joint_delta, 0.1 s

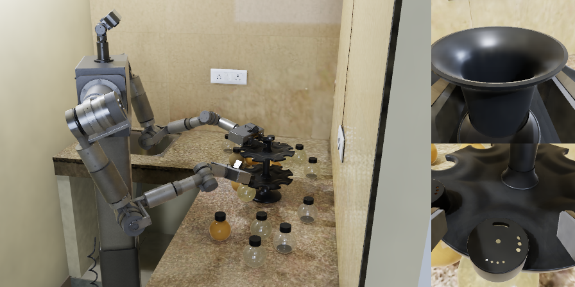R joints 111 -95 -106 -80 34 42 -35, 549 -2 134, 70 60 -40, 65 -76 -1, 66. L joints -107 -92 124 -96 -33 33 23, 651 55 249, 64 -75 -16, -76 -65 -1, 38. Camera 178 -1766 933, 13 93 -34, 99 -14 0

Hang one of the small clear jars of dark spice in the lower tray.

R498506500473492522516500 L498500500499500510493497
